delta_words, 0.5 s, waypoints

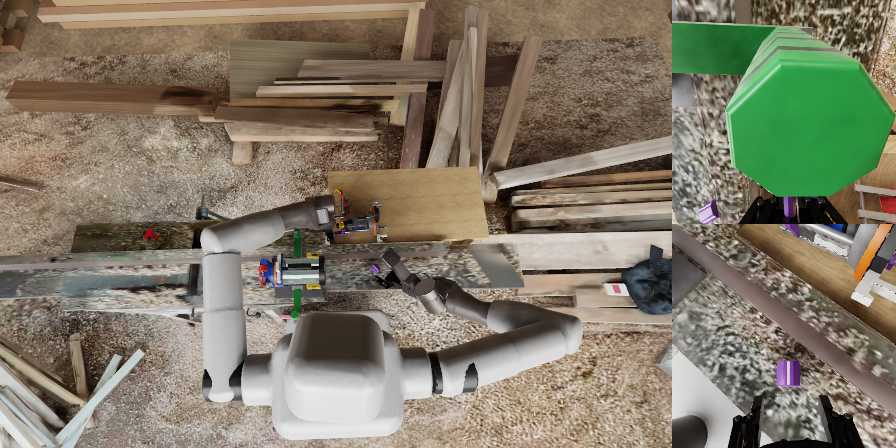R 157 1280 249, -42 81 41, 74 5 67, 52. L -27 1250 386, 10 99 3, -9 -2 100, 11. Camera 1349, -1 95 32, 100 1 0

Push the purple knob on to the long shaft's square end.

R left 5 down 20 tipaway 1 cw 1 tipright 3 open 1 L right 0 close 11
